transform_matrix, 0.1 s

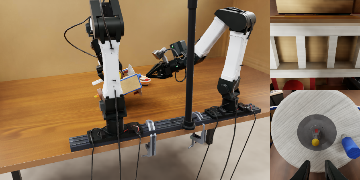R 228 25 139, 3 96 -27, 98 -8 -19, 19. L 223 190 132, -21 -30 -93, -8 -94 32, 63. Camera -722 420 517, 87 -30 -40, -33 -95 -1
right matrix: 0.210 0.977 0.028 0.228 0.255 -0.082 0.964 0.025 0.944 -0.195 -0.266 0.139; gripper: 0.019
left matrix: 0.975 -0.081 -0.206 0.223 -0.142 -0.943 -0.300 0.190 -0.170 0.322 -0.931 0.132; gripper: 0.063

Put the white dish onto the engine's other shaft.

right matrix: 0.191 0.981 0.035 0.231 0.276 -0.088 0.957 0.032 0.942 -0.173 -0.288 0.141; gripper: 0.041
left matrix: 0.986 -0.137 -0.098 0.214 -0.154 -0.967 -0.204 0.222 -0.067 0.216 -0.974 0.151; gripper: 0.023
